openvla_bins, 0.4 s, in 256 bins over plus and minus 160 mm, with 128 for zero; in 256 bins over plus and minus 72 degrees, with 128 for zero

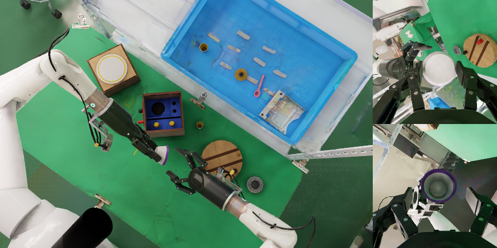R -49 119 1207, -76 -48 43, -33 86 39, 87. L -97 99 1211, 64 64 42, -14 -44 88, 56. Camera 1539, 0 -16 -99

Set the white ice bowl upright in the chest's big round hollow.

119 122 133 128 128 128 241 128 128 128 128 128 128 109
